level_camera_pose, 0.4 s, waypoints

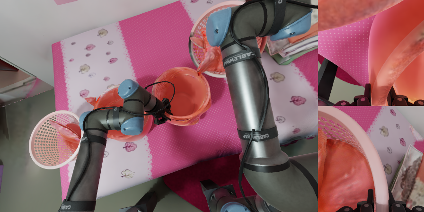R 279 460 543, 11 82 56, 57 -51 64, 19. L -39 743 197, 43 90 -10, 38 -8 92, 25. Camera 988, -12 94 32, 99 12 0
R570615386511582556557449564019 L490686299543590490538492592025

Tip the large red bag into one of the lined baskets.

R559606381518568571546431555000 L490686299544589489539492592025
